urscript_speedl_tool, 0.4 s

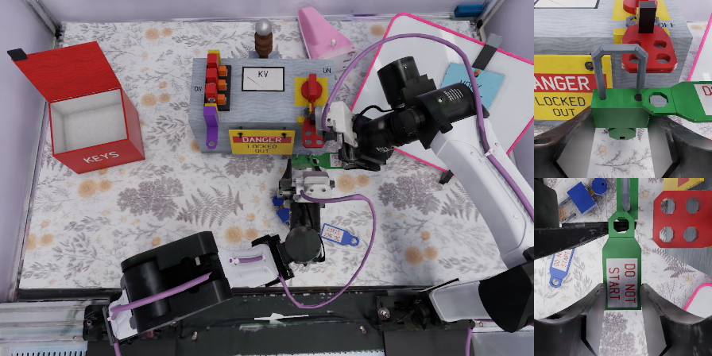R 151 703 270, -62 78 0, -1 -1 100, 33. L 71 741 270, 0 -5 100, 100 0 0, 42. Camera 893, 0 95 31, 100 0 0

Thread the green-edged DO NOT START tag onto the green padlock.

speedl(in_tool([0.011, 0.000, 0.006, 0.00, 0.00, 0.00]), a=5) # right
rq_move(190) # right
speedl(in_tool([0.000, 0.000, 0.000, 0.00, 0.00, 0.00]), a=5) # left
rq_move(167) # left
